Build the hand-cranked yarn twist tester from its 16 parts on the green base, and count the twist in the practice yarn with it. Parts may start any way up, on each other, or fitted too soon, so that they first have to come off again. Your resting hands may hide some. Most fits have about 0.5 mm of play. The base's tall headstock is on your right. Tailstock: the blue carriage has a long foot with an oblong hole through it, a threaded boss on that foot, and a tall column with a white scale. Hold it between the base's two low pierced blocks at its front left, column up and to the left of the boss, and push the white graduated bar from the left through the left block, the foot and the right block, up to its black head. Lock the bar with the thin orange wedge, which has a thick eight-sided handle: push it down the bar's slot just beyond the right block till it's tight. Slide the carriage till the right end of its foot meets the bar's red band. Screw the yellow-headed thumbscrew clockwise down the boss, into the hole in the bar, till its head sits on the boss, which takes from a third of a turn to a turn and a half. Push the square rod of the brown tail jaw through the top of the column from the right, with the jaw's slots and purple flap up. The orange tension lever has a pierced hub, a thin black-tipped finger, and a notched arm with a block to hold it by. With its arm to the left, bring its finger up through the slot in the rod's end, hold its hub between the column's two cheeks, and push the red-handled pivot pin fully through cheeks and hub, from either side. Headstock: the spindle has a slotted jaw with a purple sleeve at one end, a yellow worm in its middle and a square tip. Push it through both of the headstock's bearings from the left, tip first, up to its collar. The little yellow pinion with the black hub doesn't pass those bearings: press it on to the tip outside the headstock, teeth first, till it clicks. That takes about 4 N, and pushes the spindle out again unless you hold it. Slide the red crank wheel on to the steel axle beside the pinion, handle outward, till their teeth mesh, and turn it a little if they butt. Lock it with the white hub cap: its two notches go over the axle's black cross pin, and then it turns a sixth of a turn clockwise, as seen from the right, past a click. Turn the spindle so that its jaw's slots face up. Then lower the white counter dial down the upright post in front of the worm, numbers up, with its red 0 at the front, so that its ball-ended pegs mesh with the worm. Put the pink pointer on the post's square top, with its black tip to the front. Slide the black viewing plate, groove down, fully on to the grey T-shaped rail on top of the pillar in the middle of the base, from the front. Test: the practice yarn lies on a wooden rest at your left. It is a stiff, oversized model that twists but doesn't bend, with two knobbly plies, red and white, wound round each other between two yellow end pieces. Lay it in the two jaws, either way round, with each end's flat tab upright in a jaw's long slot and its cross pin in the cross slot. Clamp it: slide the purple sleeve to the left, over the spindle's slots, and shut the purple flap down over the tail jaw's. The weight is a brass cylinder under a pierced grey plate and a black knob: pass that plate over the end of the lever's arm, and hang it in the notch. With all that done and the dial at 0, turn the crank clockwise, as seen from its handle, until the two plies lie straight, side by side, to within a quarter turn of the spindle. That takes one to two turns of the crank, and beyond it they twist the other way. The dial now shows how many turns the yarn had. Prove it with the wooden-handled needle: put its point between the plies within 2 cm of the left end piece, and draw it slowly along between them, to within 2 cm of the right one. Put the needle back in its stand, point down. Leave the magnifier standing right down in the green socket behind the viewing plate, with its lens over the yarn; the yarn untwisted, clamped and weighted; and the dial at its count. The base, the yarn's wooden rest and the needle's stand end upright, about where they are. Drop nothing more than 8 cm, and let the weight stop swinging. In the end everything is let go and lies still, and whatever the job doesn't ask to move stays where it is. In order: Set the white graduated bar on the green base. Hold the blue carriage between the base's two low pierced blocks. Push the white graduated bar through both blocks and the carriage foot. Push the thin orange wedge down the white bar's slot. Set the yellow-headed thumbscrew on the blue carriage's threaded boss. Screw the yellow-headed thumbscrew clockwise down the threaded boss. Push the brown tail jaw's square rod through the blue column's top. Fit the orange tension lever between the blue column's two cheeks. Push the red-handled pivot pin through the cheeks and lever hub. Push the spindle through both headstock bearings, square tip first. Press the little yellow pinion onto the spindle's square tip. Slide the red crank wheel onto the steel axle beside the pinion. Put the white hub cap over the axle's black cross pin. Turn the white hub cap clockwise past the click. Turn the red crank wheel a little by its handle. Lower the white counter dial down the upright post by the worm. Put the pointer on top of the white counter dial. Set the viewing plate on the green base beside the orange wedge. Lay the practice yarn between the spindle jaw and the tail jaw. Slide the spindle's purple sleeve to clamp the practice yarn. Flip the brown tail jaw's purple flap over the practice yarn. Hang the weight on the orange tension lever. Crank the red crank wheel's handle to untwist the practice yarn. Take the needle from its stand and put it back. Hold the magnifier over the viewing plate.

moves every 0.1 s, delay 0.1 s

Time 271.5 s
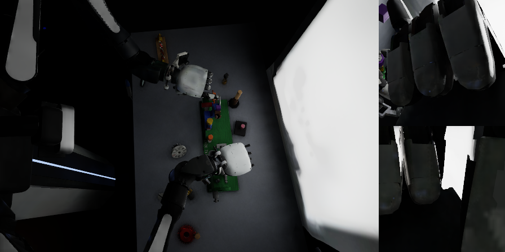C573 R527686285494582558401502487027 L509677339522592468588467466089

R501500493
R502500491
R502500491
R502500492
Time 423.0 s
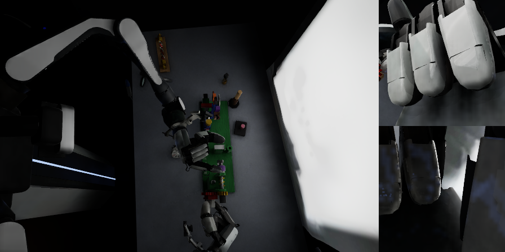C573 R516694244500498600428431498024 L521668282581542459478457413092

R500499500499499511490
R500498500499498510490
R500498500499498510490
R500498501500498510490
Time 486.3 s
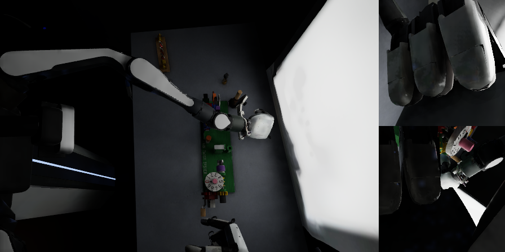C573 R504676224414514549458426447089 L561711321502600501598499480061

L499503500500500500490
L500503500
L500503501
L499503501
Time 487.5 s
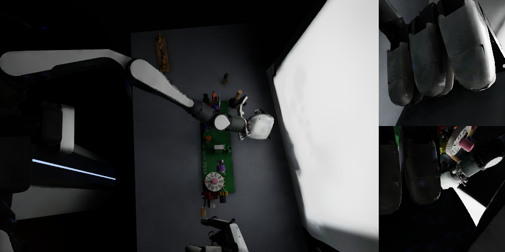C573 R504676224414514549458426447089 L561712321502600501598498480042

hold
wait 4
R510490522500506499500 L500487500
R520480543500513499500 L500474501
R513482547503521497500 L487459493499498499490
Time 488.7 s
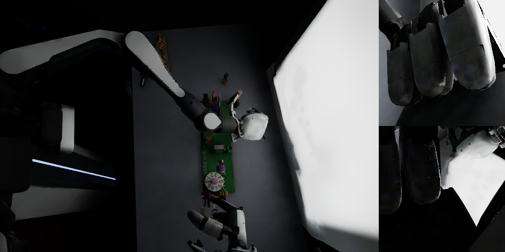C573 R507672244444512582439426470089 L547696316500600500599500485042

R451526499498531500500 L444464475499494499490
R446530510498530500500 L443469473499493498490
R444533519497528501500 L443472472499493498490
R446530534497524501500 L445490471500493498490
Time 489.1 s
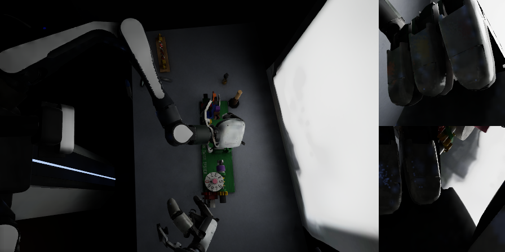C573 R493681248484510598432427497089 L524686307499600500600501495042

R447530544496520502500 L448506470500493498490
R453524557499515502500 L475518477
R457520567501511503500 L502521486
R463515573502507502500 L514509496
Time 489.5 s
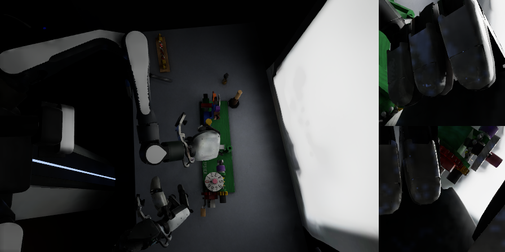C573 R479691262515515598434428521089 L507691298498600500600502502042

R467511578504505501500 L512497501
R470507581504503501500 L507493500
R472507582504502502500 L506493500
R480502558503500501500 L506493500
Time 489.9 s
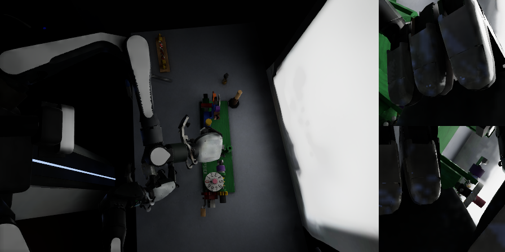C573 R471696285526516595438427529089 L509694297499600500600501502042

R485499533503498501500 L505493499
R493498513 L504494499
R500500503 L503496500
hold
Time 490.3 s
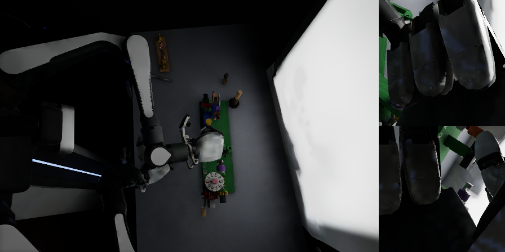C573 R466696297524513596438426526089 L510692297501600500600499503042

hold
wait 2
L503500500500501501490
L505500500
L505500500
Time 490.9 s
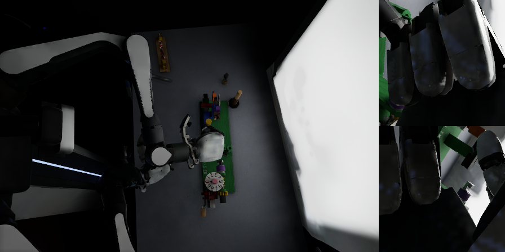C573 R466696297525513596438426526089 L511692297500600500600500502042

L503500501
hold
hold
hold
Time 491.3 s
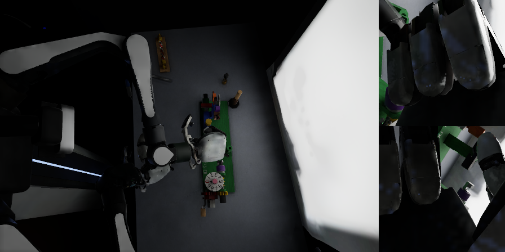C573 R466696297525513596438426526089 L512692297500600500600500502042

L502501501
L503501501
L502500501
hold
hold
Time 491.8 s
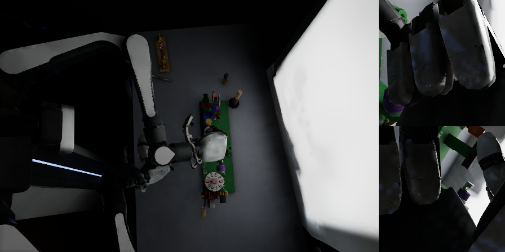C573 R466696297525513596438426526089 L513692298500600500600500502042

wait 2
L503500501501500501490
L505500501
L506500500
L506500499
L506500499
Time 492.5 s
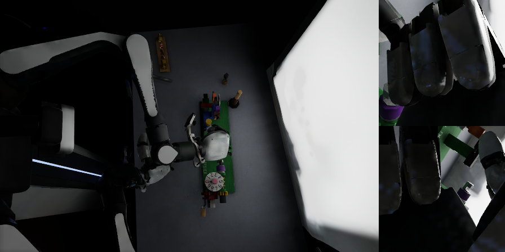C573 R466696297525513596438426526089 L515692299499600501600501503042

L507501498
L500500500
L500500500500500500490
hold
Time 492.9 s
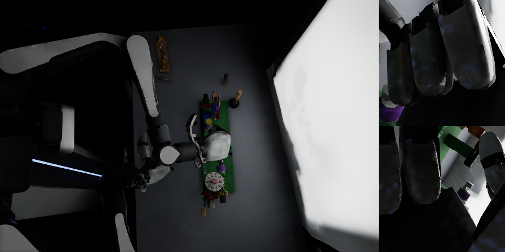C573 R466696297525513596438426526089 L515692299498600502600502503042

hold
hold
hold
L502500498
L503500497499501499490
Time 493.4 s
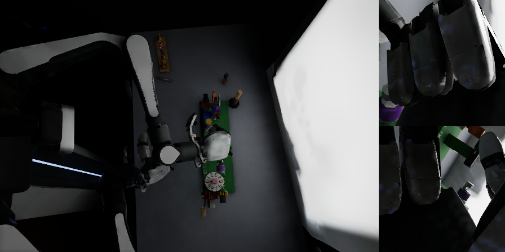C573 R466696297525513596438426526089 L515692299498600502600502503042

L500500500500500500490
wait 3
L501500497
L503500496499501499490
L505500497
L500500500500500500490
hold
L500500500
hold
L501500497
L502500496499501499490
L502500496498501498490
L500500500500500500490
hold
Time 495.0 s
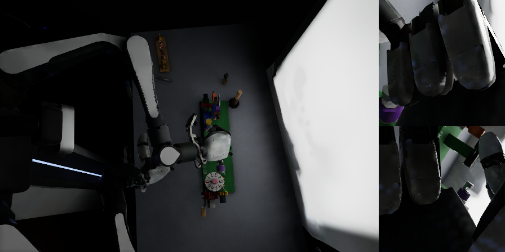C573 R466696297525513596438426526090 L515692299498600502600502503042

hold
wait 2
L498500500
L496500500
L494500498
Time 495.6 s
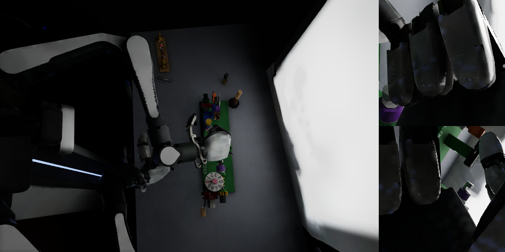C573 R466696297525513596438426526090 L515692299498600502600502503042

L493500497
L495501498
L497501500
L497501500
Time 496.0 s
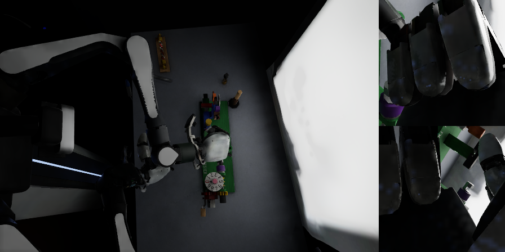C573 R466696297525513596438426526090 L514692298498600502600502503042

L497500500
L497500500
L498501500
hold
hold
